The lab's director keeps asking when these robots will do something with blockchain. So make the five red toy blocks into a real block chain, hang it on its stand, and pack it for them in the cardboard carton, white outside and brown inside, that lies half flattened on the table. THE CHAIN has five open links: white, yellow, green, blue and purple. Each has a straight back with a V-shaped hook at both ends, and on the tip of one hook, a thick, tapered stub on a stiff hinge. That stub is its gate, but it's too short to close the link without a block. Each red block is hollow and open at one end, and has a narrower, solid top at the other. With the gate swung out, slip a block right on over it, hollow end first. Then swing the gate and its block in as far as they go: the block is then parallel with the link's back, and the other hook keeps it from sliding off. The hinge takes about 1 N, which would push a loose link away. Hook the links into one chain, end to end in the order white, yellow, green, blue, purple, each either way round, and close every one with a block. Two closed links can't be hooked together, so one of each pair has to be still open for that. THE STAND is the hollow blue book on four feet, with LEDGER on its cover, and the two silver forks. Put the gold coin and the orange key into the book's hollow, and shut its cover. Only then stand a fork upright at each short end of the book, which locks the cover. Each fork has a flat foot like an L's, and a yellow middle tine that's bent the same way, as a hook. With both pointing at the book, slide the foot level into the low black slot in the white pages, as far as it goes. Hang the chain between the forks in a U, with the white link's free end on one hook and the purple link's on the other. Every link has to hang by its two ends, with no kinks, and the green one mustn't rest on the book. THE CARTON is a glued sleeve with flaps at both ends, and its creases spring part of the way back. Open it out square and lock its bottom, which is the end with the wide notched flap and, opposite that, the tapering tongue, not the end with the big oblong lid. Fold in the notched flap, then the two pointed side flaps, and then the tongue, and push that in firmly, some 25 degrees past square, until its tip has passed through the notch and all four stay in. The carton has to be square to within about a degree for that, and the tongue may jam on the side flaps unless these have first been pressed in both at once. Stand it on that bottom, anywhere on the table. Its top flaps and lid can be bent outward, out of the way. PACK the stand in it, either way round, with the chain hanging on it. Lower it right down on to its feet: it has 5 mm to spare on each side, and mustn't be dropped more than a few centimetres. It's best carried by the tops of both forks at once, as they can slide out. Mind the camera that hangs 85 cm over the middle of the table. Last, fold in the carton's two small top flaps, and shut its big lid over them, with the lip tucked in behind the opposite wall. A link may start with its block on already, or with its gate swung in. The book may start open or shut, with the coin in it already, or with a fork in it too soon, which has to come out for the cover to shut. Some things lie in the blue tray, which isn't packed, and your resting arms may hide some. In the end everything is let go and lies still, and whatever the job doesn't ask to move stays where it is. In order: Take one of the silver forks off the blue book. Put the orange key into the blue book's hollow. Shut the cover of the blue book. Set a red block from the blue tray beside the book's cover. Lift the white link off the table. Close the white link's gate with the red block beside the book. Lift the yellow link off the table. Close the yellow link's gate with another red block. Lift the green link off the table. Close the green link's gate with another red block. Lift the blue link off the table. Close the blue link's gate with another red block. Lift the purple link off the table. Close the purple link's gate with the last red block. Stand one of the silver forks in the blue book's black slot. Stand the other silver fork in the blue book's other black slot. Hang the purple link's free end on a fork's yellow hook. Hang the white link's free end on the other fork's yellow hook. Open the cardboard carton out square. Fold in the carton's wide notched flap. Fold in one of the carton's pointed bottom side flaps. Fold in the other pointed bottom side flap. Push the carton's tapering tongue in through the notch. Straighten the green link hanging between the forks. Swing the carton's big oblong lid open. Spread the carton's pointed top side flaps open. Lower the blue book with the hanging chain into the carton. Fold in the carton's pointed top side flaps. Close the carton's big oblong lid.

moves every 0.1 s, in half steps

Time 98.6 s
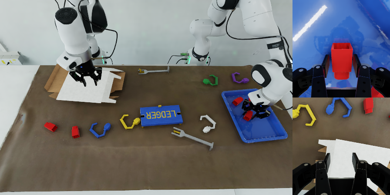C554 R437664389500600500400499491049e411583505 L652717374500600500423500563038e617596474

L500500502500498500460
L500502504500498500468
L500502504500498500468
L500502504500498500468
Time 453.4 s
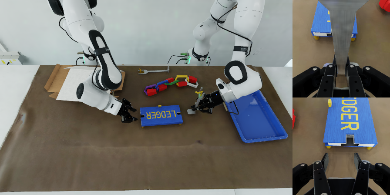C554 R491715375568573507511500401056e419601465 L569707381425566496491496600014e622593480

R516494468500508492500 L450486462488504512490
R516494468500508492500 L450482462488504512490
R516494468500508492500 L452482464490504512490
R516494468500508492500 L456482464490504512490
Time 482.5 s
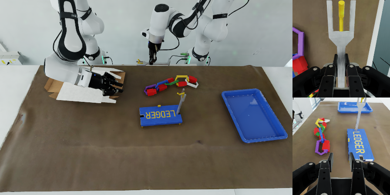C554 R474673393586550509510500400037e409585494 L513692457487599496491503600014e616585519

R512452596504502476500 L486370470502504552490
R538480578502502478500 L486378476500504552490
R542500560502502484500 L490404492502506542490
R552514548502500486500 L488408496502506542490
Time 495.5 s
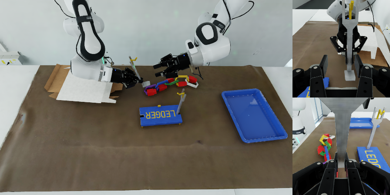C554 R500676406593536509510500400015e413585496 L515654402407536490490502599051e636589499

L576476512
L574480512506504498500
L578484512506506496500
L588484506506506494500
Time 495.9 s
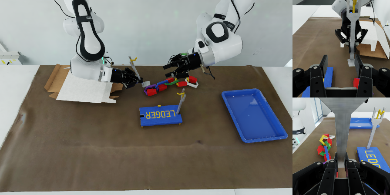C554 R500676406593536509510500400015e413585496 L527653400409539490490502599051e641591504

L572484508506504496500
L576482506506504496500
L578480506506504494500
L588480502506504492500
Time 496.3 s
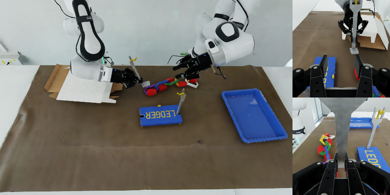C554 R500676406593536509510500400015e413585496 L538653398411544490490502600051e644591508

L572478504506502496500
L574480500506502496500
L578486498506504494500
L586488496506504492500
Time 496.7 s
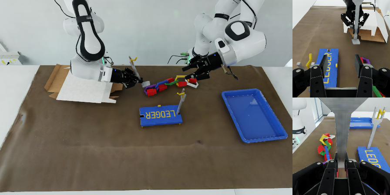C554 R500676407593536509510500400015e413585496 L550652396413548491491502600051e645592511

L588506486506504490500
L584526480506502488500
L564530482506502488500
R490506484500500504490 L544552480506502486500
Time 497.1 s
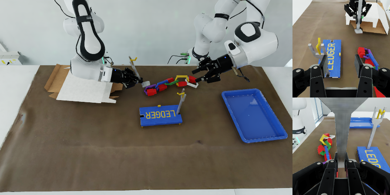C554 R500676406593536509510500401015e412585496 L561655393415552490490502599051e646592511

R482514468500502508490 L528572474506504484500
R478518454500502510490 L520588470506504482500
R472528438502504514490 L514598464504506482500
R470536426502504516490 L510600460504506482500
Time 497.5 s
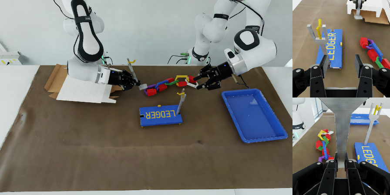C554 R495678402591541509511498401015e412586494 L564667391418557492490500600051e642591507

R468540416502506518490 L506598456502504482500
R476532432502506512490 L504572462502504486500
R476532428502506514490 L504570462500502486500
R472536424502506516490 L504572460500502486500
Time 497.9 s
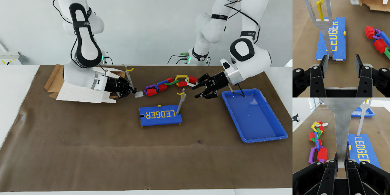C554 R490682392587548508510498400015e412588487 L565679386422562493491500600051e633589498

R466538416502506518490 L506574462500502486500
R476528434502506512490 L508562466500504486500
R486520450502506508490 L506536472498504488500e460502466
R484528448502506510490 L500534470498504490500
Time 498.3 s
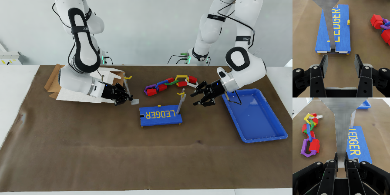C554 R486686384584553506509498400015e412590481 L565690383425566494492499600051e624589491

R478534436502506514490 L502552466498502492500
R472538426502506516490 L502570466500502492500
R476554426502506514490 L482578468502500498500
R482564432502506512490 L468578472504500504500
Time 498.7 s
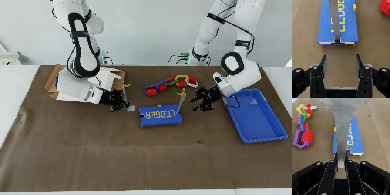C554 R481691376580560505508498400015e412593476 L566699379432573493493503600051e627591485

R492556450502504508490 L468562476506500508500
R504554466502504506490 L464554480506500508500e568552434
R512544476 L466546480506498508500
R516540482 L468538480504498506500
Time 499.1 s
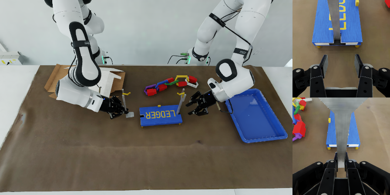C554 R480699372579562505507500400015e413596470 L561708379431572494493501600051e634596478

R516528488 L476526480504498506500
R524520490 L478524482
R526514492 L482520480
R528512492 L482518480
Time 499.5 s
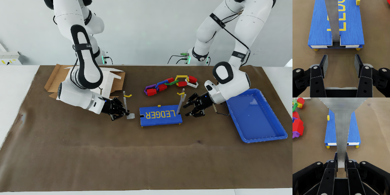C554 R481702371578562506507500400015e413597468 L558711379430572495493501600051e635599475

R530510492 L482518480
R526510492 L486516478
R528508492 L490512478
R528508492 L494508478
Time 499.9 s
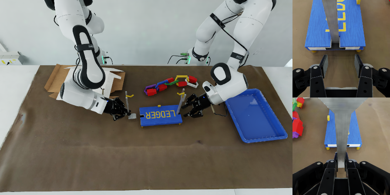C554 R483703372578563506507500400015e414598468 L557713379430572495493501600051e636600473

R530506492 L496504478
R526506492 L496502478
R522504490 L496502480
R518504490 L496502486
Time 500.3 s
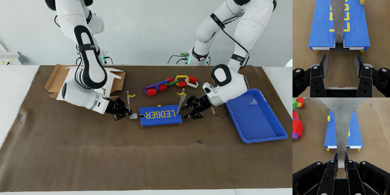C554 R485703372578563506508500400015e415598467 L557713377430571495493500600051e637601472

R516502488 L496502492
R516504490 L498500498
R516504490
R516504490
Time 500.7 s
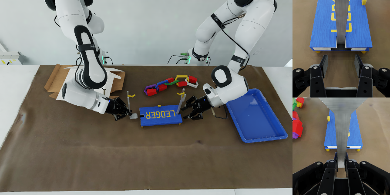C554 R485703372578563506508500400015e415598467 L556714376429570495492499600051e638602470

R516504490
R516504490
R516502492
R512500492
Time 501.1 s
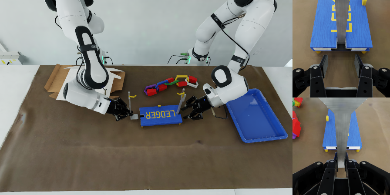C554 R486704371577563505508499400015e415598467 L556714376429570495492499600051e638602470

R508498494
R504496494
R504494496
R504494496
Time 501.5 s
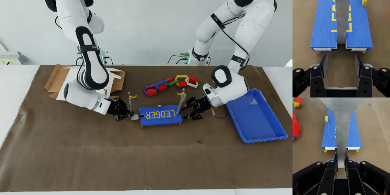C554 R487704371578563505507499400015e415599467 L556714376429570495492499600051e638602470

R502496498
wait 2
R506496498 L492498500
R512494498 L482498500
R512496498 L482498500
R516496498 L488498500
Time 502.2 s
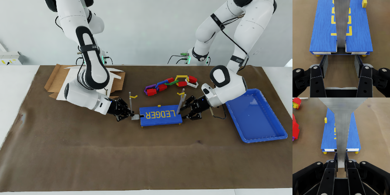C554 R488703371578562504506499400015e415599467 L554713376429570495492500600051e637602470

R518498498498502500490 L496498500
R522498500
R522500500
R518500502
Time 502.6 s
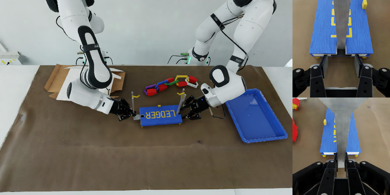C554 R490703371578563504506498400015e416599467 L553713376429570495492500600051e637602470

R516500500
R518500500
R514498498
R510498498
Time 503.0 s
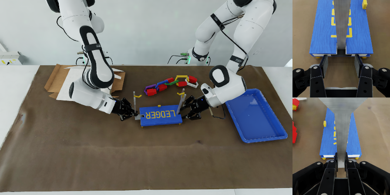C554 R492703371578563504506498400015e417599467 L553713376429570495492500600051e637602470

R506498498
R504498498
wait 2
R514500500 L500500500498500498500
R524500502500500496490
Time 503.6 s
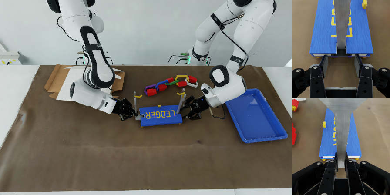C554 R493703371578562503505498400015e417599466 L554713376429570495492500600051e637602470

R534500504
R538500504
R536500504500498496490
R532500502
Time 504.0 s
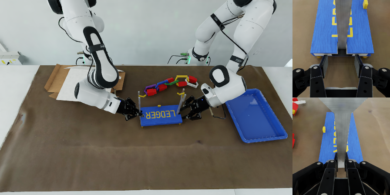C554 R499703371579561504506498400015e418600466 L554713376429571494492500600051e637602470

R526500502 L496500502
R516500500 L496500504
R518500502 L496502504
R520500502 L496502504
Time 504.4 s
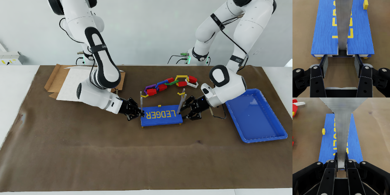C554 R501703371579561504506499400015e419600465 L554713375430571494492500600051e637602470

R524500504 L496502504
R526500504 L496502504
R520500504500500498490 L496502504
R512500502 L496504504
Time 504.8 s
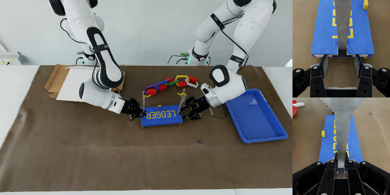C554 R504703371579561503505498400015e420601465 L554713375430571494492501600051e637602470

R510500504 L496504506
R510500504 L496504506
R510500504 L494504506
R510500504 L494504506
R510500504 L494504506
R510500504 L494504506
R508500504 L494504506
R508500504 L494504506
R508500504 L494502506
R508500504 L494502506
R508500504 L494502504
R508500504 L494500504
R508500504 L494500504
R508500504 L494500504
R508500504 L494500504
R508500504 L494500504
R508500504 L494500504
R504500502 L494500504
R500500502 L494500504
R500500502500500500522 L506498504
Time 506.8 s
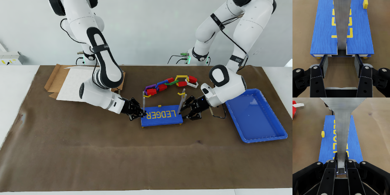C554 R504703371580560503505499400015e420601465 L554713376430571494492501600051e637602470

R500500502500500500522 L518496506
R500500502500500500522 L538484506
R496502500500500502512 L558472506
R476504496 L574448506
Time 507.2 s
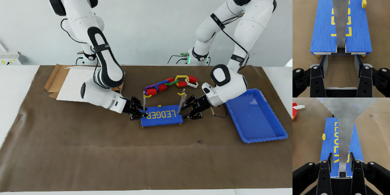C554 R506702372580560504505499400037e420601465 L556712376430571494492500600051e637601472

R462504492 L584430506500500502500
R460504494 L570438506
R444498494 L562438506
R430490496 L554436506
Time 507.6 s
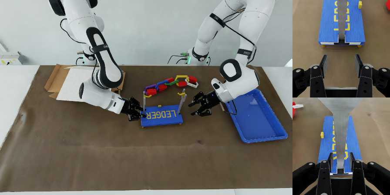C554 R503703370580560502504499400037e419600465 L565704377430571495492500600051e636597479

R416468502 L540450506498500502472e490478542
R406446508 L532464502498500502472e496486530
R418444514498494502500 L522478500498500502474
R424438536498494506488 L516490502500500504490
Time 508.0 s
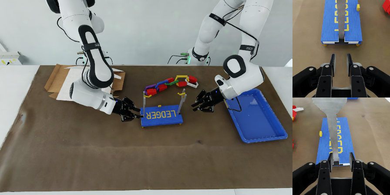C554 R496697367582557501502499400036e416599467 L568699377431572494492501600023e635594483

R428440556498494508488 L516492502
R448460588496494510488 L516492502
R464478612496496510500 L516490500
R472492612496496510500 L516490500
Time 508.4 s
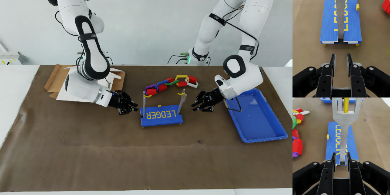C554 R493690374582558502504498400024e415594474 L567699377431572494492501600023e635594483

R484504614494498508500 L516490500
R494510612492500506500 L516490500
R500514614492500506500 L516490500
R502516616492500506500 L516492498
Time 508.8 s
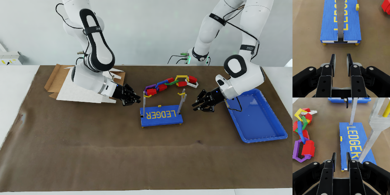C554 R497692387581558501504496400024e415590483 L569699377430572494492500600023e635594483

R500512616490500506500 L510492498
R498510614490500506500 L504494498
R498510614490500506500 L498494498
R498510614490502506500 L498494498
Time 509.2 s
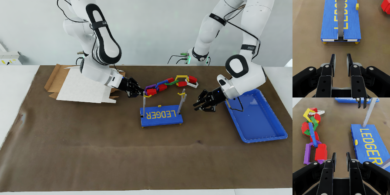C554 R502694401581559500504494400024e416587491 L570699378430571494491500600023e635594484

R498510612490502506500 L498494496
R496508610488500506500 L500496498
R492506600488500506500 L500496496
R488504588490500504500 L500496496
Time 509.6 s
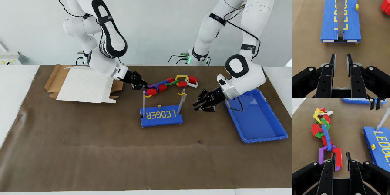C554 R507696415581559498504492400024e417585499 L569699378430571494492500600023e635594484

R484504574490500504500 L500496498
R478500552492500504500 L500496498
R478500544492500504500 L500496498
R478498538492500504500 L502496496
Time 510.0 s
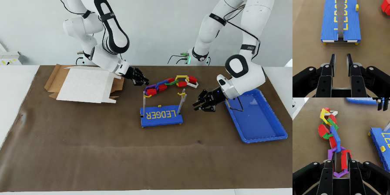C554 R509697421580559497503491401024e417584504 L569698378430571494492500600023e635594484

R480500538492500504500 L502496496
R480500536492500504500 L502498498
R478498536492500504500 L502498498
R478496534492500502500 L502498498
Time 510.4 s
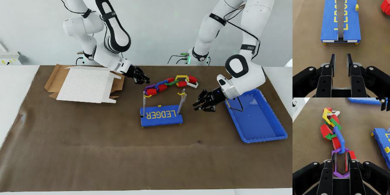C554 R510698424580560497503490401024e417584505 L569698378430571494492500600023e635594484

R478496534492500502500 L502498498
R476496530492500504500 L502498498
R474496524492500504500
R472494520492500504500
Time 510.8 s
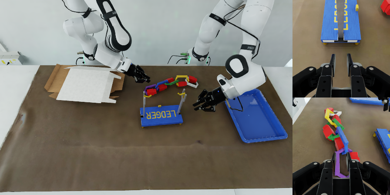C554 R511698427580560496503489401024e417584507 L569698377429571494492500600023e635594484

R472494516494500502500
R472494514494500502500
R472494514494500502500
R472494514494500502500
R472494514494498502500
R472494514494498502500
R472494514494498502500
R472494514494498502500
R472494514494498502500
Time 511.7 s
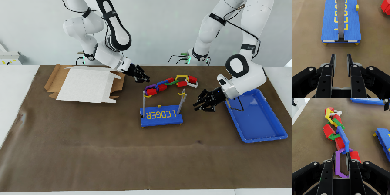C554 R510698427580560496503489401024e416584508 L570698377430571494492500600023e635594484

R474492512494500502500
R480490508
R488492504
R494494500
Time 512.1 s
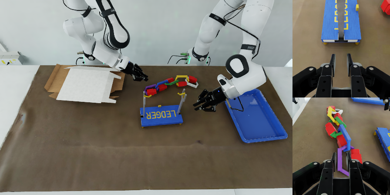C554 R507697429579561495503487401024e415583511 L570698377430571494492500600023e635594484

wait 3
L498498500e500500500
L500496502502496500500e500498502
L502494504508492502500e502498506
L504488510512488504500e504496512
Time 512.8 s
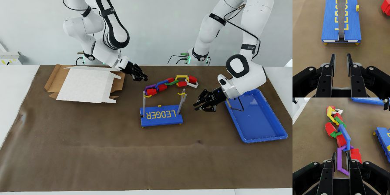C554 R507697429579561494503487401024e415583511 L570698377429570494491500600023e635594484

L508484514520482504500e506494518
L510478520526476506500e506492526
L512478526532472506500e506490532
L514478532536468506500e506488536
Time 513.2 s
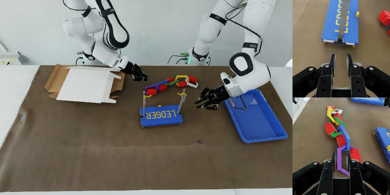C554 R507697429579561494503487401024e415583511 L572694379427568494482488598023e637593487

L516480538540464504500e504486540
L518480542544462504500e502486544
L518482546548460504500e498484546
L520482548552458506500e494484548
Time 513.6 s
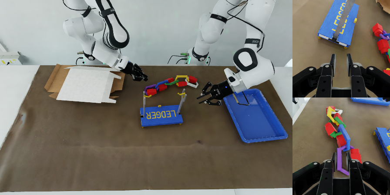C554 R507697429579560494503487401024e415583511 L574689383424565495466467588023e638592492

L520484550556454504500e490484548
L522486552560452504500e488484550
L522488554562452502500e484484550
L522492556564452502500e480484548
